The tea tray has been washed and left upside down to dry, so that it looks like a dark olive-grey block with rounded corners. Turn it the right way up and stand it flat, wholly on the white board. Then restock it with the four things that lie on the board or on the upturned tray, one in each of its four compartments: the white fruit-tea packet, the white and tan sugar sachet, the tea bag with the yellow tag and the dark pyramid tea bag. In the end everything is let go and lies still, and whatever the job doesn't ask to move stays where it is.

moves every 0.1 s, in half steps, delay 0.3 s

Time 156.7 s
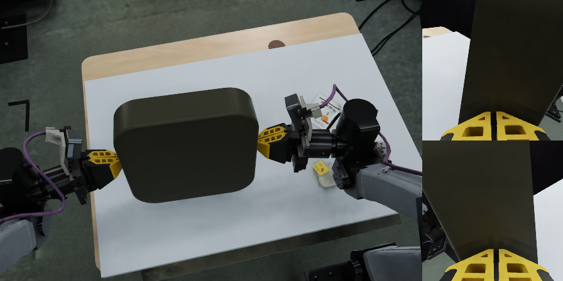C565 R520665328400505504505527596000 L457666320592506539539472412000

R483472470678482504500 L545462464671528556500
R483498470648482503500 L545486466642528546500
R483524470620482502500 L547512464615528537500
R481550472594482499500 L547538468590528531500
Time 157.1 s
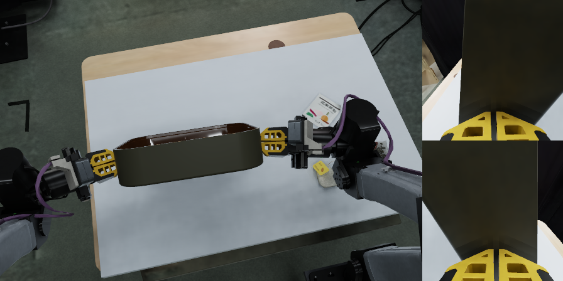C565 R520665328400506504500444583000 L457666320592506539530556422000

R480566474578484498500 L546560470573526525500
R480550474565484500500 L546550472561526521500
R480548476561486499500 L546548472555524522500
R477548480560486497500 L547546476553524524500
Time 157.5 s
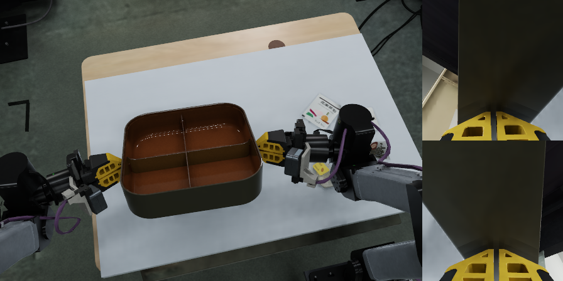C565 R521675327400509504495420559000 L458675319592508539517581444000

R477530480549486497500 L547530478543522518500
R476528477538488495500 L547534478529520518500
R474526475528488491500 L546536480517518517500
R474538475517490485500 L544544480507514520500
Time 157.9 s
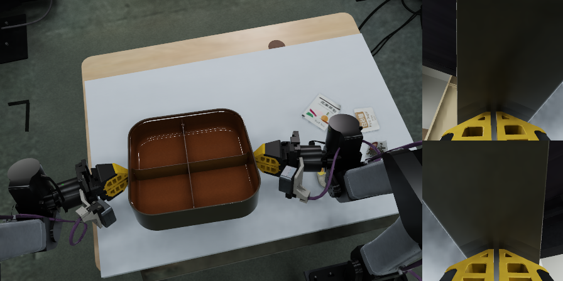C565 R521687327401513506490410542000 L458686318592512539505591459000

R473544471507490483500 L544552482496512520500
R471528468506486489500 L542534481496514513500
R471522468502486490500 L542528483494512511500
R469514470501486492500 L541520485494512509500
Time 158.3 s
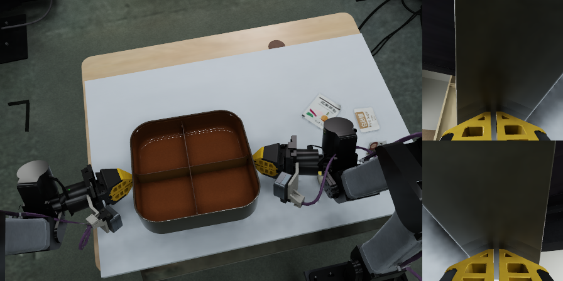C565 R522695329404523512483409539000 L458694318589521541497592460000

R469512470499486494500 L541520487492510509500
R469502470498484498500 L542512483493514505500
R471498470498484502500 L540506483493514503500
R471494472498484502500 L540502483494516501500
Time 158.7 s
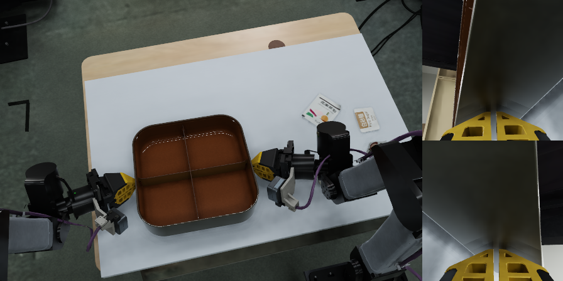C565 R522701329407533515476412541000 L458699318585529544492589456000

R472494475497484504500 L537502484494514499500
R472496475496486501500 L535504486492514501500
R474500477494488499500 L535510486489512502500
R474502477494488499500 L535512488489512502500
